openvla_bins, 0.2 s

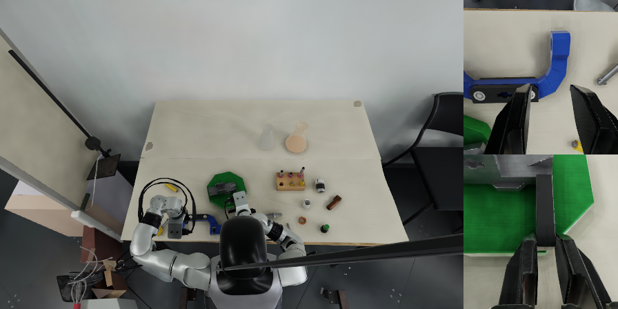R 28 208 1076, -17 -28 94, 97 -22 10, 14. L -198 269 994, -2 54 84, -100 -3 0, 31. Camera 1053, -3 -53 -85

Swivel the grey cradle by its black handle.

133 124 130 126 116 109 0 128 128 128 128 128 128 100
